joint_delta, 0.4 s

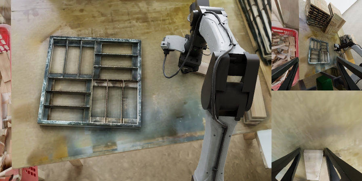R joints -3 137 111 -65 -1 -78, 452 -254 14, -2 1 -100, 96 -27 -3, 65. L joints 41 78 97 -82 46 16, 279 309 353, 70 -35 -62, 1 -87 50, 98. Camera -2 4 852, 38 -9 -92, -3 -100 8

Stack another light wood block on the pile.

R475482473509512481501
